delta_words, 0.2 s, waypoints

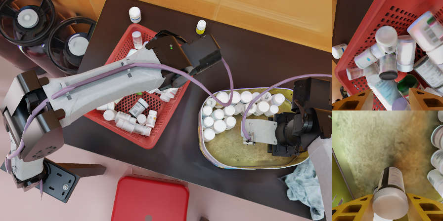R 281 686 76, 1 100 4, 7 -4 100, 31. L -6 662 270, -15 86 48, 29 50 -82, 36. Camera 768, 1 98 21, 100 -1 0

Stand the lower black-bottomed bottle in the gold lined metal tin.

R left 3 down 10 near 11 tipnear 3 tipleft 1 close 7 L left 12 down 17 away 6 ccw 1 tipleft 3 close 1
